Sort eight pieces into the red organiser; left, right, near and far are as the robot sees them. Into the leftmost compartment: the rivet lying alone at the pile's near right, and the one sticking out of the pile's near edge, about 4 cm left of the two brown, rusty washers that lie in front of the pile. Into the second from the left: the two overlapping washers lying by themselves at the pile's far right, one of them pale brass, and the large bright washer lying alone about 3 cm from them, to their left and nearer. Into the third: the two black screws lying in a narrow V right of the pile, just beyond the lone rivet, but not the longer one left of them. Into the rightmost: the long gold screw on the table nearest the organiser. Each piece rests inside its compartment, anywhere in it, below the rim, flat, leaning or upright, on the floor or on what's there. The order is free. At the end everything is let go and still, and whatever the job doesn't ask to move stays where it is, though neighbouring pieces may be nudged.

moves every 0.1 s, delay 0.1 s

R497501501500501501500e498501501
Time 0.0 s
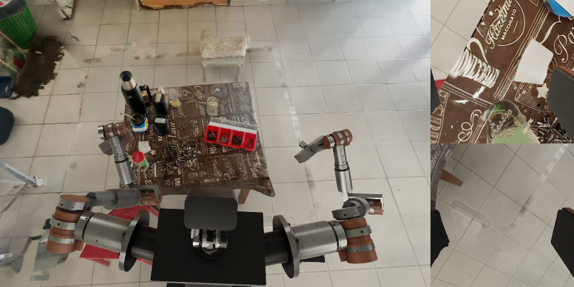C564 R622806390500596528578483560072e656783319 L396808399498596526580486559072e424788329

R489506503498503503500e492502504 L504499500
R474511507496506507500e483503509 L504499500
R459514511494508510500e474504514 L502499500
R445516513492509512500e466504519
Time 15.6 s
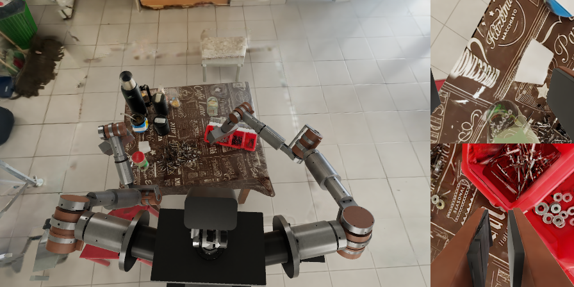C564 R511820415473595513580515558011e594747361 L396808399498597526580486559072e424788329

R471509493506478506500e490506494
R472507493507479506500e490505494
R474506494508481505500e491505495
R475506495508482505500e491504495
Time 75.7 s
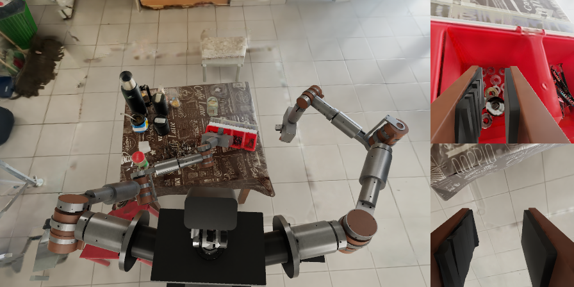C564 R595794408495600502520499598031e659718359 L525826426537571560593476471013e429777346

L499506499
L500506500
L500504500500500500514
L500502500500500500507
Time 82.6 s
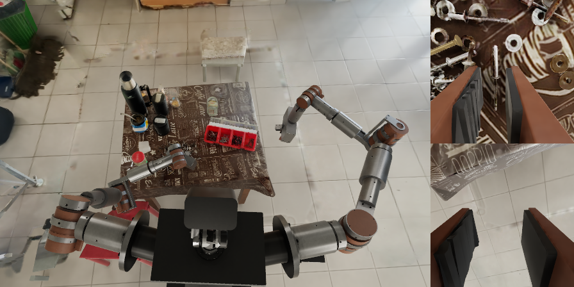C564 R595794408495600502520499598031e659718359 L472836387507599516588501453015e402788340

hold
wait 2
L500500500500500500486
L500500500500500500486
L500500500500500500495
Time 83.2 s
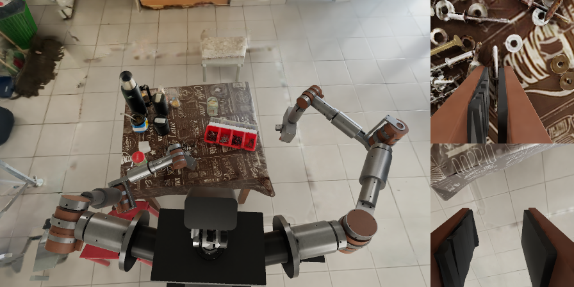C564 R595794408495600502520499598031e659718359 L472836387507599516588501453006e402788340

L500500500500500500495
L500500500500500500495
L500497500
L500494500
L500489500
L501485500
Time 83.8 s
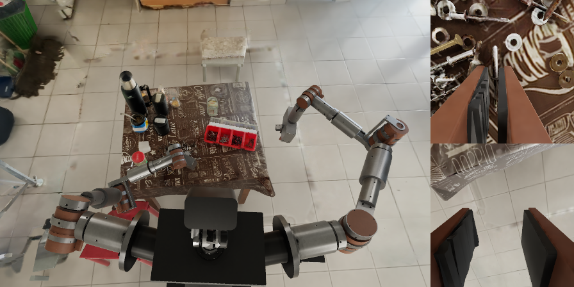C564 R595794408495600502520499598031e659718359 L472835387507599516588501453006e403787341

L507479509
L513474517
L516472520
L517472520
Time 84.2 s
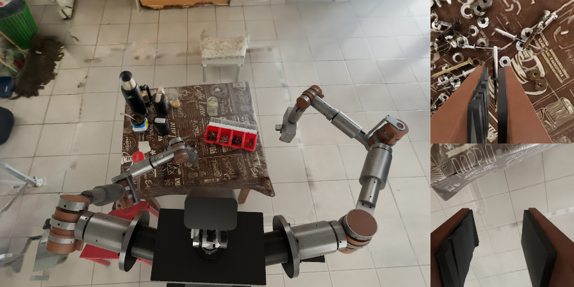C564 R595794408495600502520499598031e659718359 L475826391507599516588501453006e407784345

L510483512
L503495503
hold
hold
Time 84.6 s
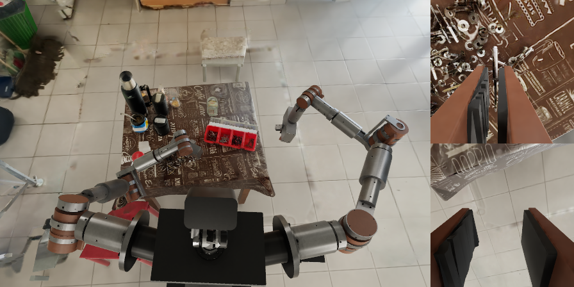C564 R595794408495600502520499598031e659718359 L479820395508598516589500454006e412780349

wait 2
L502500502e501499501
L508502506500499499495e505495505
L516504511e509490509
L522505516499498499495e514484514
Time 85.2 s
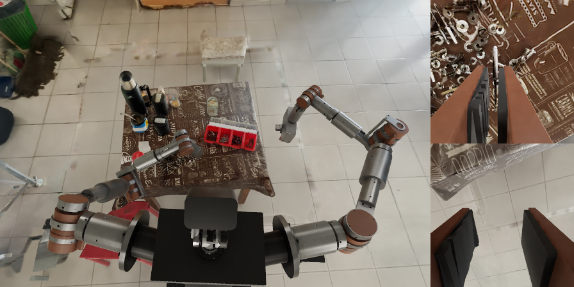C564 R595794408495600502520499598031e659718359 L481821397508598516589500454006e413778350

L527505521498497499495e518479517
L529504524498496498495e521475519
L528503527499495498495e521472519
L526502529499494498495e522470518
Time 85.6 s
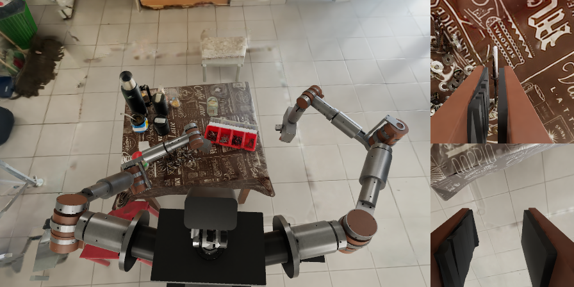C564 R595794408495600502520499598031e659718359 L492824405509599513591497459006e421770357

L523500530500492498495e523468517
L520498530500492498495e521468515
L515496529501492498495e520469512
L511494526501492498495e517472510
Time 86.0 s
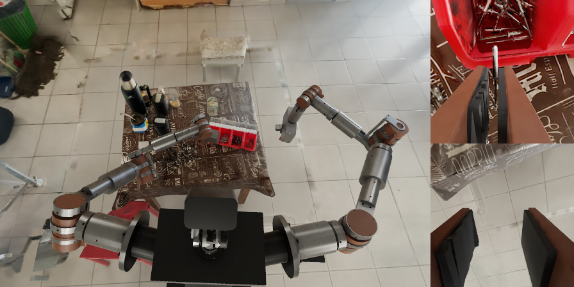C564 R595794408495600502520499598031e659718359 L502825417511598514595493470006e430757363

L507494522501493499495e515476507
L505495518501495499495e511481505
L503496511501497499495e506489503
L500498504e502496501
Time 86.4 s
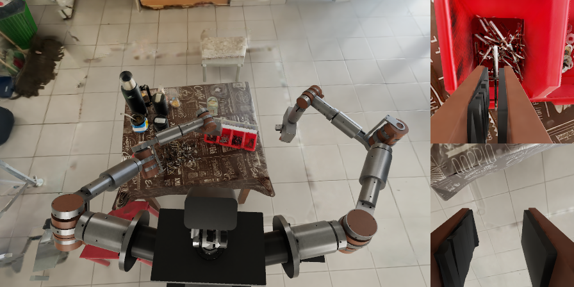C564 R595794408495600502520499598031e659718359 L505823426512598516597492478006e435748366

hold
hold
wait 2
L501506501
L502512502
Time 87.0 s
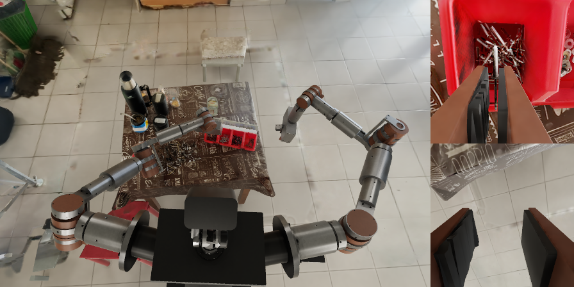C564 R595794408495600502520499598031e659718359 L505823427512598517597491479006e436748366

L502511502
L502511501
L502513501
L501509501
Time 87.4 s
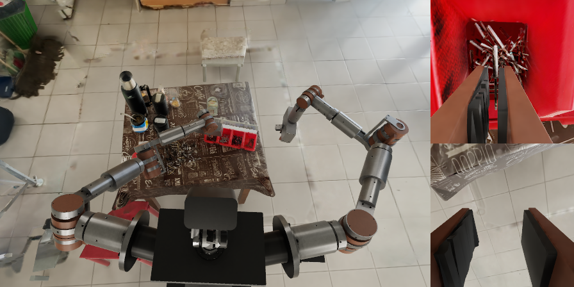C564 R595794408495600502520499598031e659718359 L506828427512598517597491479006e438747365

L500506501
L501506501
L501504500500500500514
L500501500500500500507
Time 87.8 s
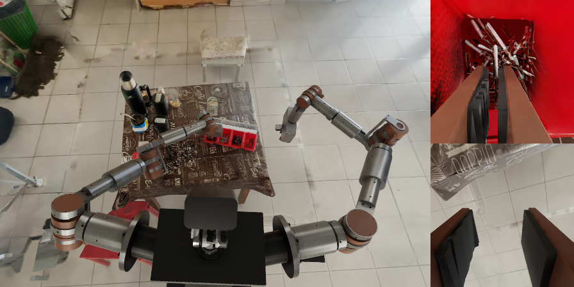C564 R595794408495600502520499598031e659718359 L506831428512598517597492479009e440747364

hold
hold
hold
hold
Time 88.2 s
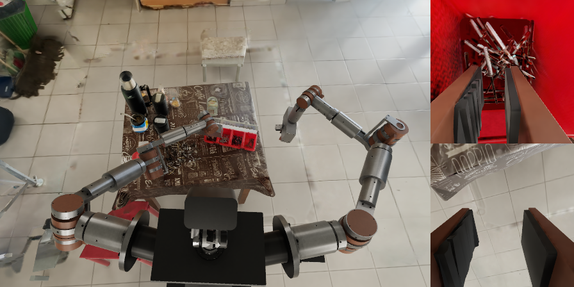C564 R595794408495600502520499598031e659718359 L506831427512598517597492479013e440746364

hold
L499494499
L499489498
L498482497
L496475497
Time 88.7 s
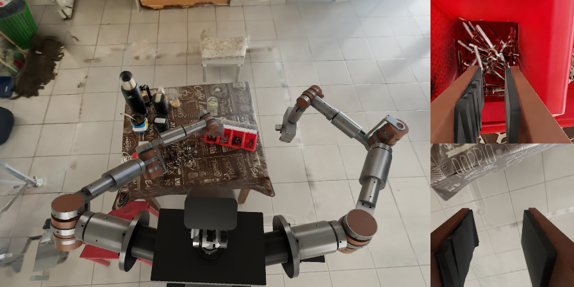C564 R595794408495600502520499598031e659718359 L508827427513598517597490478013e438747365

L489472494500500500517
L482471491500500500517
L478471490500500500506
L478472490
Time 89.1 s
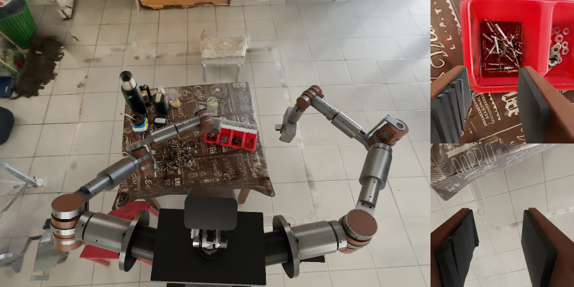C564 R595794408495600502520499598031e659718359 L502815424513598517597491479030e429749368

L487484495
L497496499
hold
hold
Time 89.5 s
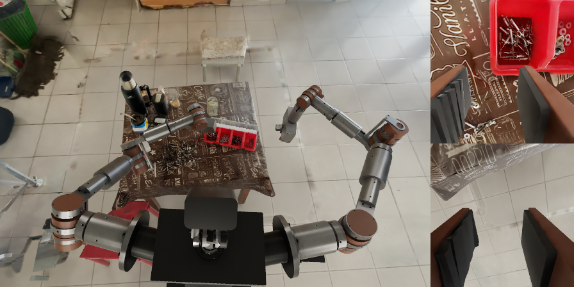C564 R595794408495600502520499598031e659718359 L497809422512598517597492479030e422750370

hold
L494498499499501500500e494501501
L477493496498504501500e480502503
L456485491496508502500e462503506
L438478486495511503500e449501506
L427472482495513504500e441499504
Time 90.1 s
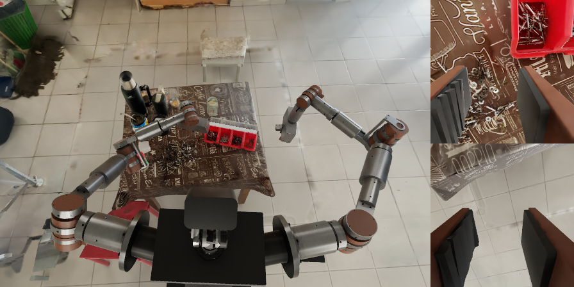C564 R595794408495600502520499598031e659718359 L485805419511599511595492470030e412751371

L424470478496515505500e441496501
L429470477497514505500e446494498
L442475480498512505500e457494497
L464485487499508503500e473495497
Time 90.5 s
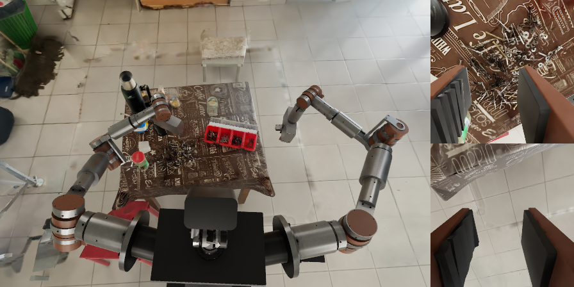C564 R595794408495600502520499598031e659718359 L454792410505600503587497451030e390750372

L486495495e489498499
L497499499
hold
hold
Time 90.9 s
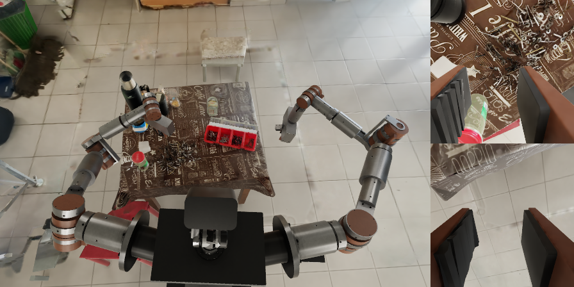C564 R595794408495600502520499598031e659718359 L447790409503600503585499448030e384749372

hold
hold
hold
hold
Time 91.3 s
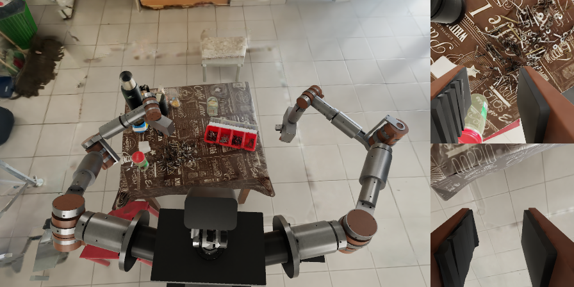C564 R595794408495600502520499598031e659718359 L447790409503600503585499448030e384749372

hold
hold
hold
hold
